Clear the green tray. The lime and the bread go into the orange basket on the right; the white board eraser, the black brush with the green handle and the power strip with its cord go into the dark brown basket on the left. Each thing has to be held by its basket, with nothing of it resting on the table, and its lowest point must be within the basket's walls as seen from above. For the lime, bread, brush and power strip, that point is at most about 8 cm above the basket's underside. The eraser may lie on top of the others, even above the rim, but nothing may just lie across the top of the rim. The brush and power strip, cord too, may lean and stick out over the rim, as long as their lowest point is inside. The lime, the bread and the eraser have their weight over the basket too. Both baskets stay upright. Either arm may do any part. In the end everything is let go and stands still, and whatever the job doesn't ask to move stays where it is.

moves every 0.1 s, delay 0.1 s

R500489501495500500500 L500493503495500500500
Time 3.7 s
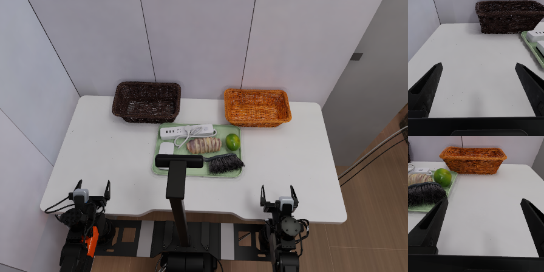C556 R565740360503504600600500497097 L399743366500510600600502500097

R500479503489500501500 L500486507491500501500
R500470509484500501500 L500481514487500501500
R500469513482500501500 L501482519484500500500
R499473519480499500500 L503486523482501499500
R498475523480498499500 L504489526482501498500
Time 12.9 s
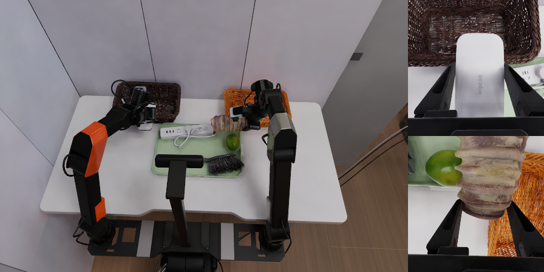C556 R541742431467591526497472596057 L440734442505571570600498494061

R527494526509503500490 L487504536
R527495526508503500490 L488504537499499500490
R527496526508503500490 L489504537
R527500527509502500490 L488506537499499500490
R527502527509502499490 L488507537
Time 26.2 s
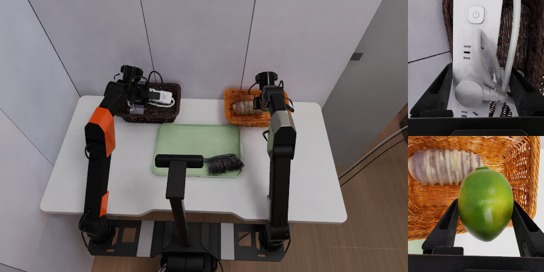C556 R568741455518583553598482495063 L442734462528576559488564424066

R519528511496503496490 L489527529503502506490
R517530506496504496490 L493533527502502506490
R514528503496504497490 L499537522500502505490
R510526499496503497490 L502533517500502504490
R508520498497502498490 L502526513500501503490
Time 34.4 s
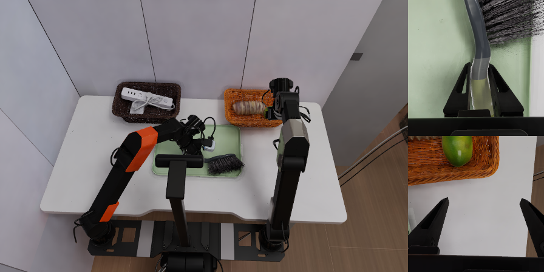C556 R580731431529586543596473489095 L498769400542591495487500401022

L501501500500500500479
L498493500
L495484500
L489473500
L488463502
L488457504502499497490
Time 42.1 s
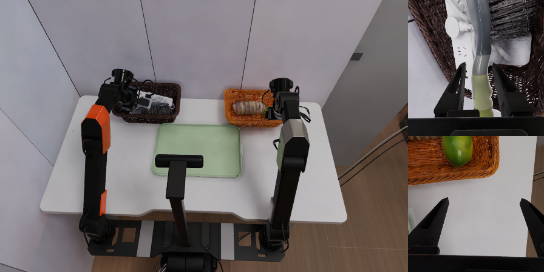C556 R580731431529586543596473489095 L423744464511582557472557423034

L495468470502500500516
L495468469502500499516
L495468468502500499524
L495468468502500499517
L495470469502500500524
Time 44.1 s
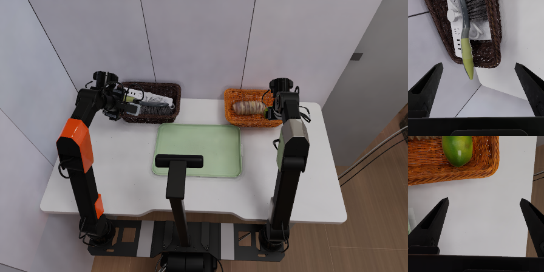C556 R580731431529586543596473489095 L419722438511581558472558424096

hold
hold
hold
hold
hold
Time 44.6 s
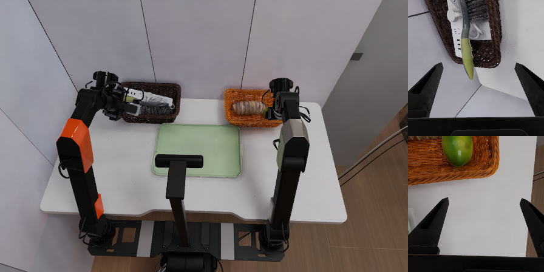C556 R580731431529586543596473489095 L419722438511581558472558424096

done
